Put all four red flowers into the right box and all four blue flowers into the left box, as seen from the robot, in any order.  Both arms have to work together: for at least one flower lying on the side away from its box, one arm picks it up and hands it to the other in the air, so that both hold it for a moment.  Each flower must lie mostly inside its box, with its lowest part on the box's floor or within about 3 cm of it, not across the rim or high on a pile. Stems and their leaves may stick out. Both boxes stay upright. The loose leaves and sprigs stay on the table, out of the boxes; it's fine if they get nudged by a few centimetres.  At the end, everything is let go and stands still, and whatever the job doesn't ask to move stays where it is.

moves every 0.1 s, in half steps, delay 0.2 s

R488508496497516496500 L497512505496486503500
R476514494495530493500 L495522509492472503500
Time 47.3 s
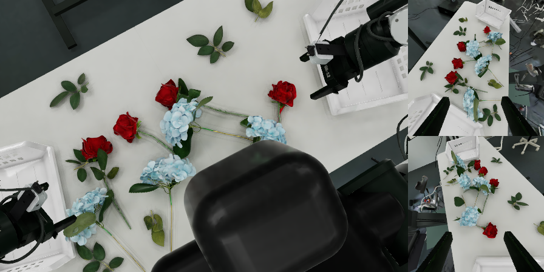C580 R564715321436574479484515598088e624686275 L422713249555573541569487429088e423686173

R465524489492544489500e518498465 L494534511489460503500e514494464
R457528487489556486500e518498462 L491540513487452504500e517496464
R459534479487560482500 L493546510484450505500
R454532481489562483500 L494546515484448505500
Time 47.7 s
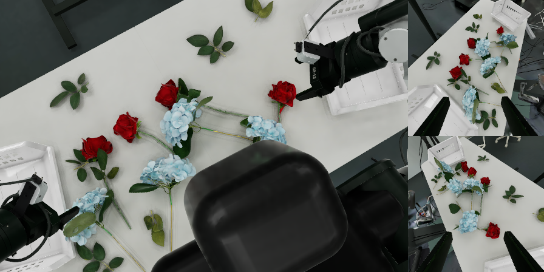C580 R558718321437577493513520597088e625688271 L420718252543577548585485449088e426686169

R450530479488564485500 L497546510484448505500
R448528480488564485500 L501546507486450506500
R446526483488562485500 L513548489487456504491
R445526485490560484500 L525548470488460505491
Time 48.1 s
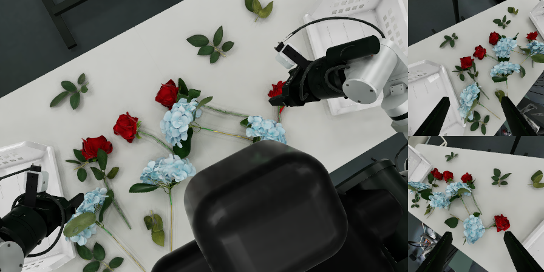C580 R549726318451586514562524575088e623691267 L418728254519584550598484489088e431689165

R442526477491558486500 L536548444489464503483
R440526469493558487500 L546548429492470503487
R439532448497556489487e419540526 L550550418490470502480
R438538429499554493487e430520536 L553550415490470502486
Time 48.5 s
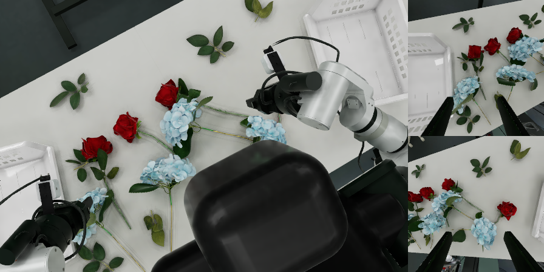C580 R541733314473593525592518534088e611700273 L423738246501589546597489520071e442693158

R446546409501554489477 L552552421492472503483
R450550397504554488483 L549556427493472501489
R460562398509564482478e321384680 L541566442491470500489
R468578393514578478486e264394637 L533572454491470500494
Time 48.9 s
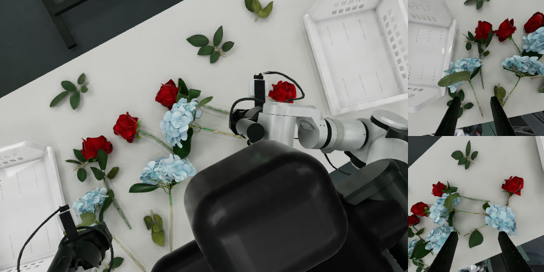C580 R529741299488595529599514495065e595702283 L432749229489591539591493541048e464693147

R482598409519590472487e265432574 L526576471493470501500
R488614428523598469493e287472516 L520580479491470500500
R493626458527598469495e329502474 L519568490494478499500e517514515
R490630477525590473500e372522447 L513556493496482500500e495506506
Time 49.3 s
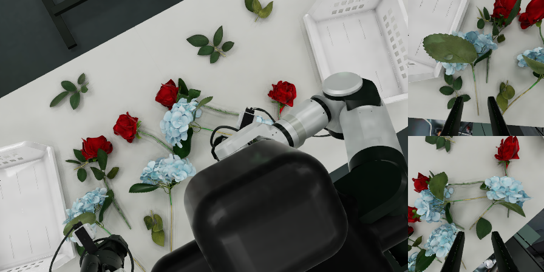C580 R522751282505596526592505462043e574695298 L438764220480593530580498560040e481695147

R488602489515564483500e419524447 L507530495497492501500
R491570491505540491500 L504508500
R496534495502520496500 Le480494492
R498510495 Le478494491
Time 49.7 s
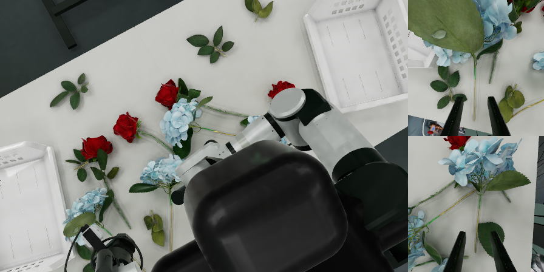C580 R520774277535590526560500420040e552697292 L440773219477594525573500568040e483697149

hold
hold
hold
hold
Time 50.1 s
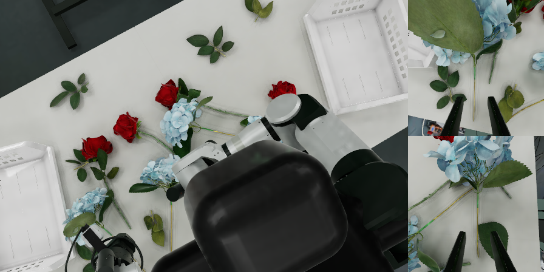C580 R520776277537590525556500417040e551698289 L440773219477594525573500569040e481696148

hold
hold
hold
hold
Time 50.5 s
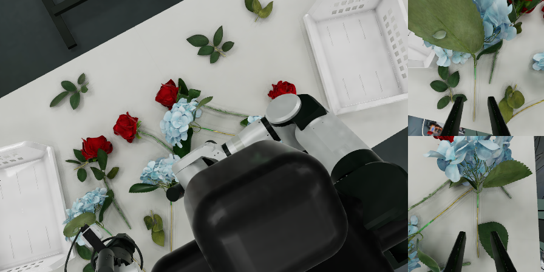C580 R520776277537590525555500417040e551698289 L440773219477594525573500569040e481696148

R509514505 L495516506503502504500
R517530511 L490532511507504508500
R528542519499500497492 L489546512509504509492
R530548520499502497492e507500504 L487554511509504509492e483508507
R527546517501502498494e502500501 L488550510507502508493e477508506
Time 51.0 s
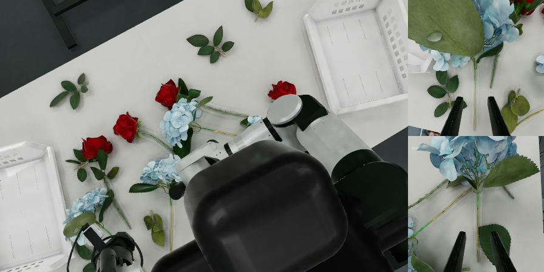C580 R521780278536590524555500417039e552699289 L438777221473592529574500567038e481697149

R520538517 L492544507505504507500
R510528512 L497532505
R505522503 L500522500
R501510498501500498469 L501510503500500500469
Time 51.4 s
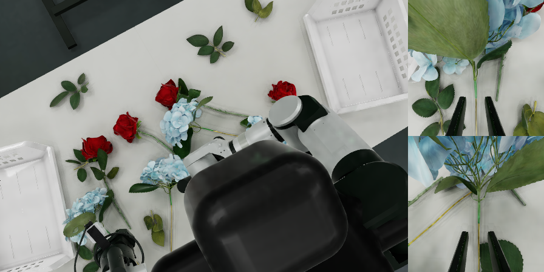C580 R526789281537590524554500416031e553700289 L436786223468588535575501566030e479698151

R503502499501500498469 L502504501500500500469e491500500
R503500499500500500483 L502500501501500498484e490498497
hold
hold
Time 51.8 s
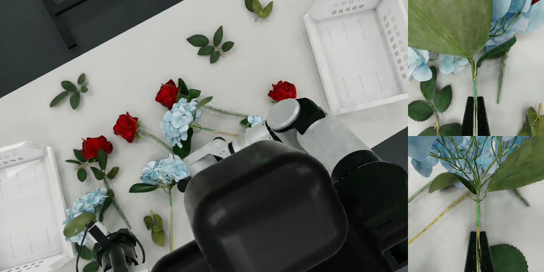C580 R526791281538589524554500416003e553701288 L436788223469588535575501566003e478699151

hold
R500482500 L500492500
R499464502 L500484500
R495434504498500504498 L498474499
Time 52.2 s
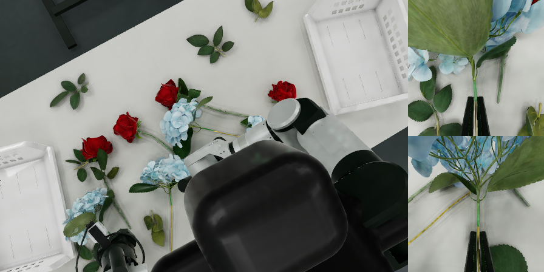C580 R526791281538589524554500416003e553700289 L436788223469588535575500566003e478699151

R496412507496500507498 L498468499
R494388511494500511498 L497456501498500499497
R494372511494500512498 L498446504495500497497e473482483
R485380512495492518498e516430560 L496436507496500495497e467484485
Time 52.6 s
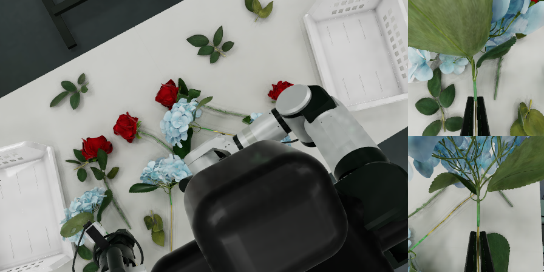C580 R526776281535591522554499416003e557695296 L436782223469589535575501566003e477697149

R475394514498484521498e508426554 L497430510496502495497
R461420518507468526498 L495426509494500495497
R452444518510458532498 L494426511494500495497
R446464513513448536498 L494428512496500495497
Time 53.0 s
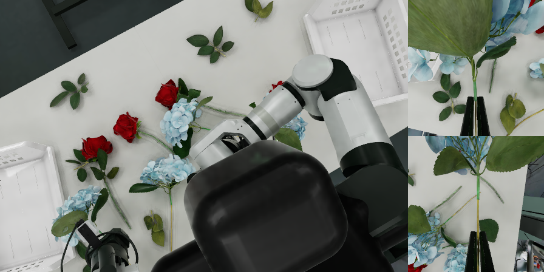C580 R522753282521595522561504421003e561683306 L435769224472591530575501566003e471694146

R440476516515444540498e515454523 L494430511496502495497
R442480513517440541498e529460522 L494440511497502496497
R442476517519438541498 L493450510497500496497
R444480512516438542498 L497474505
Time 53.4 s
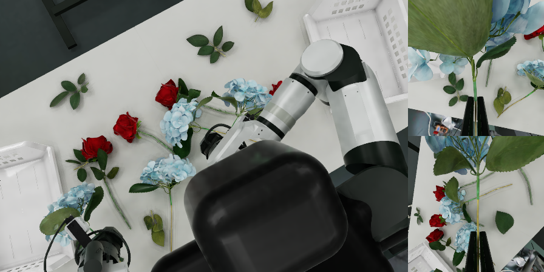C580 R510746285482593531582532452003e565675311 L435755225476594526575501566003e465694147

R447480515519438541498 L498492504e504504505
R449482516520440540498e581492499 Le509504500
R449484516517442541498e579502491
R453488516515448537498
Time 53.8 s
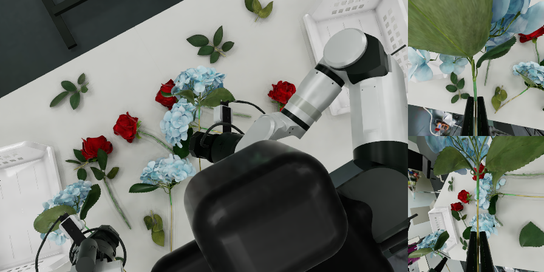C580 R495741286439576523578563499003e576669313 L434750226478594525575500566003e462694148

R454488519515450532498
R459488517513460527498
R467492516511470522498e523532482
R483498507503486511498e514526487
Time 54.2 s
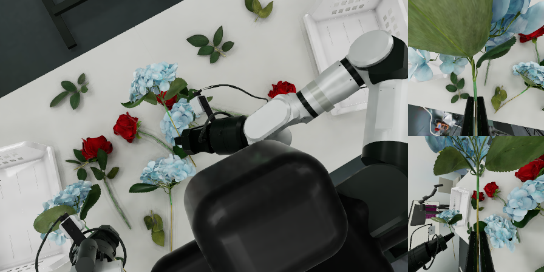C580 R484737288416554500551579534003e587670312 L434750226478594525575500566003e462695148

R497502505
hold
hold
hold
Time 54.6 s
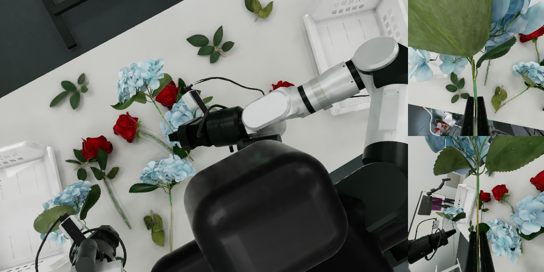C580 R481737289413548494542581540003e589674310 L434750226478594525575500566003e462695149

L470492498500484500497
L440486498500466500497
L410482500502450501497
L394482499501440498497
L384484498500434500497
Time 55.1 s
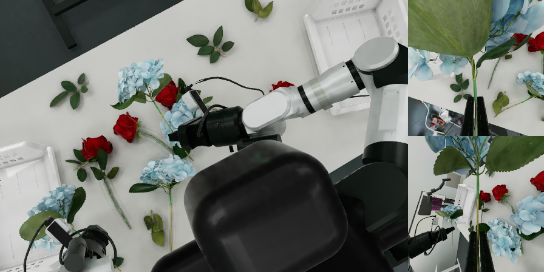C580 R481737289413548494542581540003e589674310 L425749225474594520563501578003e460697152

L379488498502432501497
L382500497503432499497
L384508498501434498497e432502566
L408530499498448499497e445494550
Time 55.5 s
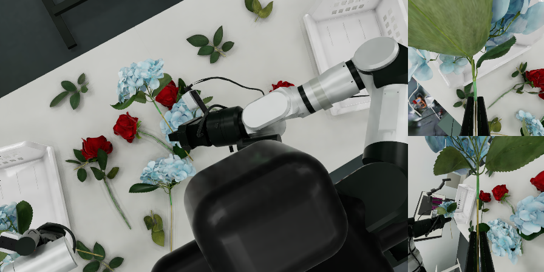C580 R481737289413548494542581540003e589674310 L402747223468595506518500598003e451703165

L428546499498462499497
L462574500501478498497
L481590502502488501497
L498600499
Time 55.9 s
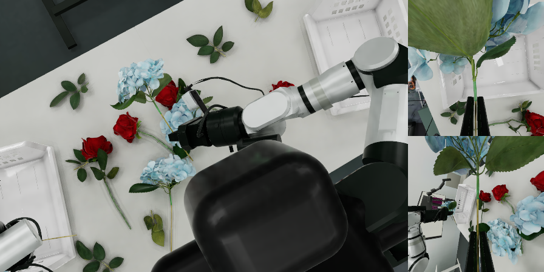C580 R481737289413548494542581540003e589674310 L384754223468595494483501599003e442704176

L502598501
L504582502
L504568502
L501544503
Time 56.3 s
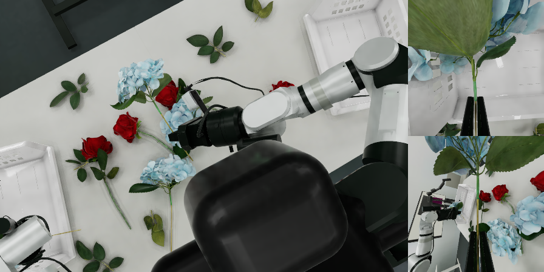C580 R481737289413548494542581540003e589674310 L382773222468595493479500598003e445707180

L504530502
L500514504
L501504503
hold
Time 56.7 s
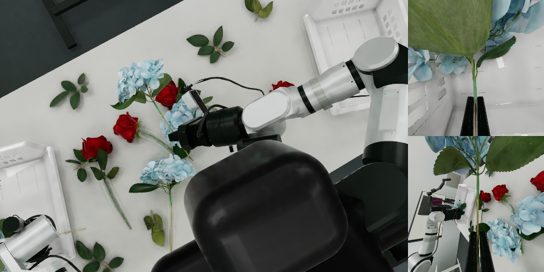C580 R481737289413548494542581540003e589674310 L382782222469595493479500598003e446708182

hold
L501500503500502500525
L501500503500502500525
L501500503500500500517
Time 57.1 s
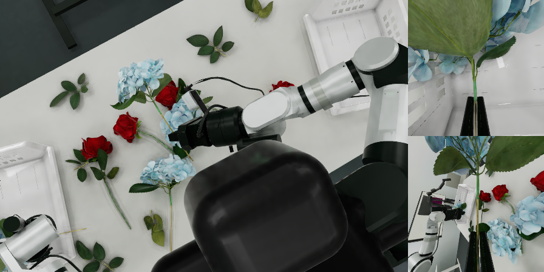C580 R481737289413548494542581540003e589674310 L383782222469595493479501598006e446708183

hold
hold
hold
hold
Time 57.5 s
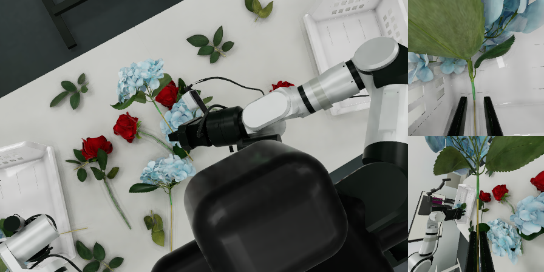C580 R481737289413548494542581540003e589674310 L383782223469595493480501598026e446708182

L508478502501502498500
L515458506
L526432511509510500500
L537416515515516497500
L550408521521524495500
L558404532527530496500
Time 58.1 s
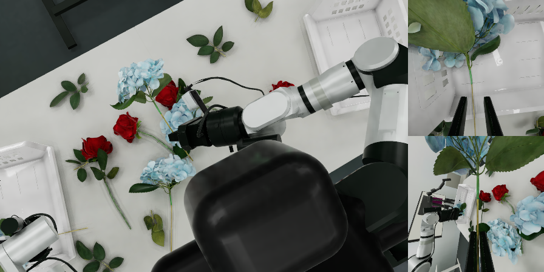C580 R481737289413548494542581540003e589674310 L387772225470595499485497599026e448708177

L570416543530532495500
L581428553531534493500
L591444563531536493500
L595452569532536494500
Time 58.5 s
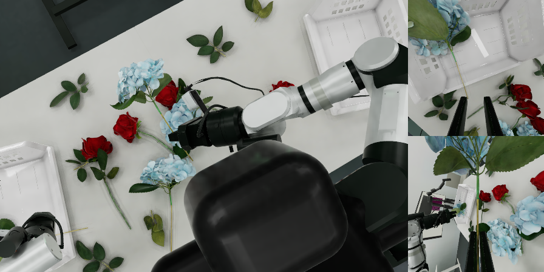C580 R481737289413548494542581540003e589674310 L401753234477594524507477597026e452706168

L599458574532536494500
L598458576531534493500
L600460577531536492500
L600462577531536492500
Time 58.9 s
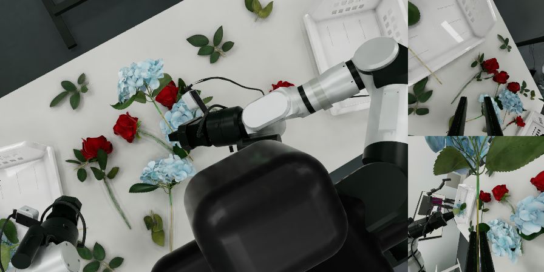C580 R481737289413548494542581540003e589674310 L421743249491586550530455584026e458706165

L603468576531534493500
L605470579531536493500
L605474579531536492506
L603476579531536492506
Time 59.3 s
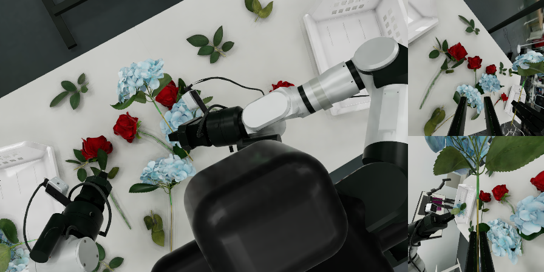C580 R481737289413548494542581540003e589674310 L442736265510573568546436561026e462709168

L604478574530534491506e489510530
L599478574529534492500e480508535
L582484559522530496500
L567486548521522495500
